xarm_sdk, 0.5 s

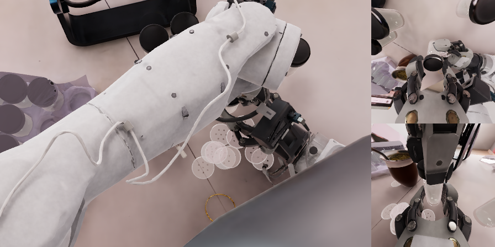R 327 -136 49, 91 41 -7, 41 -91 0, 42. L 325 -133 107, 1 1 -100, -77 -64 -1, 45. Camera 197 17 978, 13 -8 -99, -49 -87 0
right.set_servo_cartesian([326.8, -136.0, 48.5, 177.5, -86.0, 26.6])
right.set_gripper_position(294)
left.set_servo_cartesian([325.3, -133.3, 107.4, -179.5, 0.0, -50.0])
left.set_gripper_position(321)

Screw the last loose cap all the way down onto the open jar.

right.set_servo_cartesian([326.6, -135.6, 48.6, 177.2, -86.0, 26.9])
right.set_gripper_position(182)
left.set_servo_cartesian([323.2, -133.8, 95.6, -180.1, 0.4, -40.3])
left.set_gripper_position(213)
